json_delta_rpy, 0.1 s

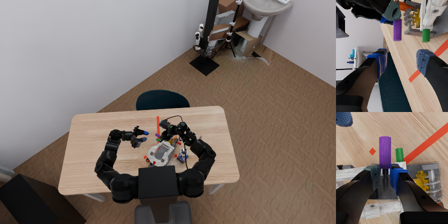R 340 -26 171, 8 59 -80, 72 -59 -37, 14. L 346 71 189, 14 -91 -39, -36 32 -88, 41. Camera -162 -38 1334, 50 -3 -86, -8 -100 -1

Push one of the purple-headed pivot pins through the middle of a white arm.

{"right": {"position": {"x": -1.1, "y": 2.5, "z": 0.2}, "rotation": {"roll": 0.1, "pitch": 1.1, "yaw": 0.1}, "grip": 0.00}, "left": {"position": {"x": 0.2, "y": 0.6, "z": -0.6}, "grip": 0.42}}
